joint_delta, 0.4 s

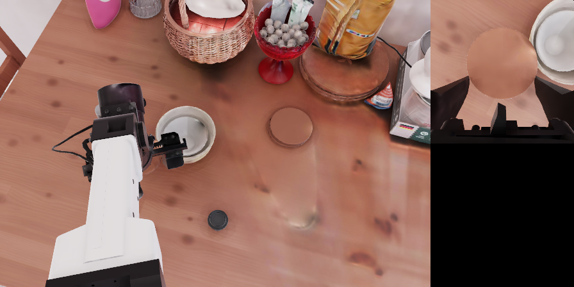R joints 24 115 87 -44 0 -4, 407 187 80, 27 12 -95, 46 -89 2, 81. Camera 139 -14 766, 44 10 -89, 23 -97 0

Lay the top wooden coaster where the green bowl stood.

R554508439588498519479
